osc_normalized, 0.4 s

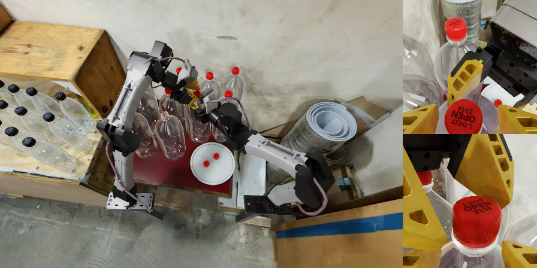R 341 15 309, 76 65 -9, 65 -75 7, 49. L 347 22 350, -9 -86 -50, -100 9 2, 49. Camera -145 -4 913, 49 0 -87, 2 -100 1

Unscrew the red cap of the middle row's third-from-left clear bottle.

[0.000, 0.000, 0.000, 0.000, 0.000, 0.000, -0.01, 0.000, 0.000, 0.000, -0.003, -0.003, -0.002, 0.29]
